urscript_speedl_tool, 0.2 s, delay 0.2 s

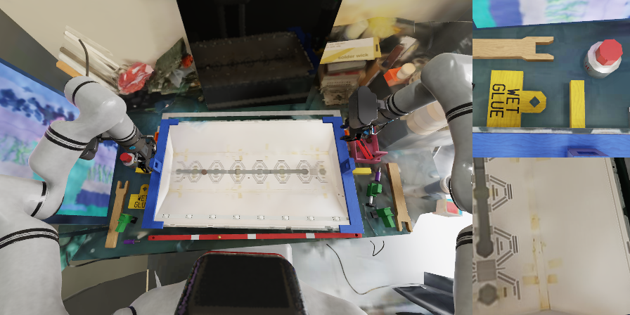R 335 618 314, -14 98 16, 13 -14 98, 35. L -321 592 217, -15 99 0, 2 0 100, 56. Camera 750, -6 94 35, 100 6 0

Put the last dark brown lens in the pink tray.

speedl(in_tool([0.257, -0.094, 0.063, 0.31, 0.38, 0.10]), a=5) # right
rq_move(115) # right
speedl(in_tool([0.000, 0.000, 0.000, 0.00, 0.00, 0.00]), a=5) # left
rq_move(38) # left
